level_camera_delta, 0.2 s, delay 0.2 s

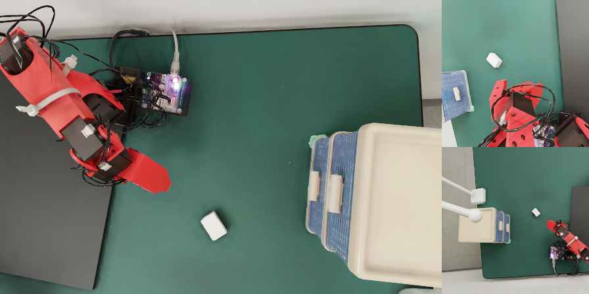R -97 372 -22, 36 85 -38, -85 47 25, 46. Camera 432, -5 100 4, 100 5 0

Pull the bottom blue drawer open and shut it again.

R539504497491499470478
